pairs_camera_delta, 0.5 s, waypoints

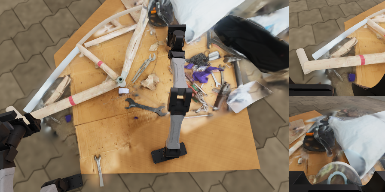R 190 -351 1048, 11 -76 64, 99 4 -13, 44. L -541 134 815, -20 -51 84, 96 -28 6, 73. Camera 1046, 0 -24 -97

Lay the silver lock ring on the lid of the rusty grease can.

R: position x=+2 y=+1 z=+1 rotation rx=-0.4 ry=+0.1 rz=+0.1 grip=+16 | L: position x=+0 y=+0 z=+0 rotation rx=-0.1 ry=+0.0 rz=+0.0
